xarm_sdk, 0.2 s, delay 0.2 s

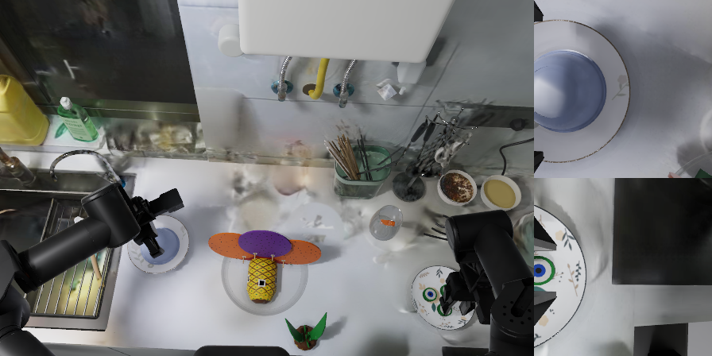R 297 -529 74, -37 -1 -93, -4 100 0, 39. L 448 276 81, 7 -12 -99, -87 -50 0, 107. Camera 52 -26 1252, 45 0 -89, 5 -100 2
right.set_servo_cartesian([297.0, -528.8, 74.3, 179.9, -21.7, -177.9])
right.set_gripper_position(313)
left.set_servo_cartesian([447.8, 276.1, 81.0, 180.0, -7.9, -60.2])
left.set_gripper_position(850)

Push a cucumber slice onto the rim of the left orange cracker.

right.set_servo_cartesian([299.5, -529.2, 59.7, 180.1, -21.8, -177.9])
right.set_gripper_position(323)
